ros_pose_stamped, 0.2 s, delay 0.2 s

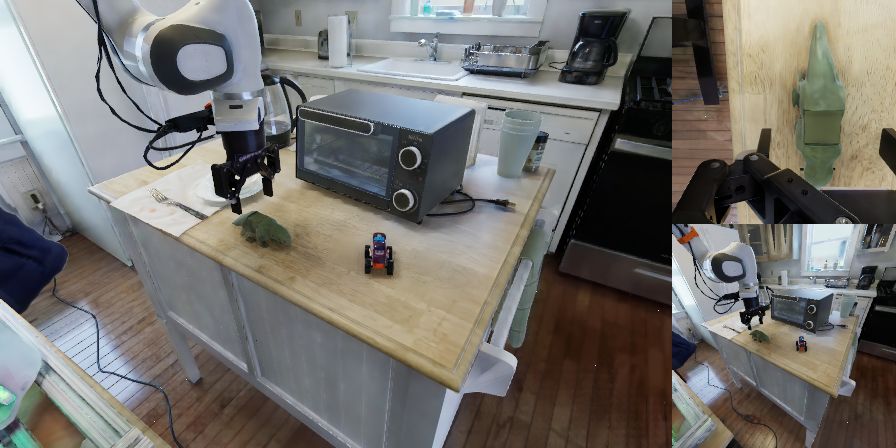R 449 -87 85, -3 1 -100, 100 -5 -3, 80. Camera 30 -548 431, 70 45 -55, 53 -85 -2
pose: {position: {x: 0.4488, y: -0.0870, z: 0.0850}, orientation: {x: -0.724, y: -0.690, z: 0.006, w: 0.013}}
gripper: {position: 0.0796}

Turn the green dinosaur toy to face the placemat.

pose: {position: {x: 0.4507, y: -0.0914, z: 0.0862}, orientation: {x: -0.724, y: -0.690, z: 0.000, w: 0.003}}
gripper: {position: 0.0795}
